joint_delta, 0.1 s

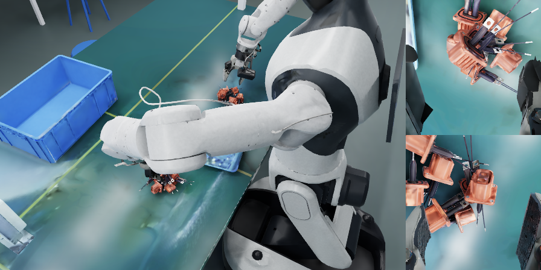R joints 50 -34 -71 -118 -65 -31 6, 350 -235 143, 15 34 -93, 84 46 30, 69. L joints -35 -36 62 -93 122 -11 55, 347 303 155, -20 -38 -90, -24 91 -33, 69. Camera -48 752 980, 32 -58 -75, -88 -48 0

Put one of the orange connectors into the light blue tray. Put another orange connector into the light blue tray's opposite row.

R517557471463469554539499 L498526509511560604514499
